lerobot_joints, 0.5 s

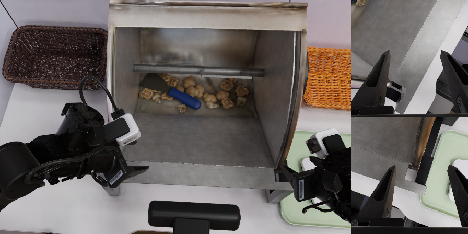R joints 43 70 -84 61 -15 18, 198 -216 246, 63 25 -74, 33 -94 -3, 59. L joints -44 80 -88 53 -10 9, 193 111 248, 32 -60 -73, -85 -53 6, 59. Camera -13 20 874, 43 3 -90, 7 -100 0
{"right_j1.pos": 42.8, "right_j2.pos": 70.0, "right_j3.pos": -83.7, "right_j4.pos": 61.3, "right_j5.pos": -14.7, "right_j6.pos": 17.6, "right_grip.pos": 63, "left_j1.pos": -44.2, "left_j2.pos": 79.8, "left_j3.pos": -88.3, "left_j4.pos": 53.5, "left_j5.pos": -9.9, "left_j6.pos": 9.0, "left_grip.pos": 63}

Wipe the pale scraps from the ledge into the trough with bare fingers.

{"done": true}
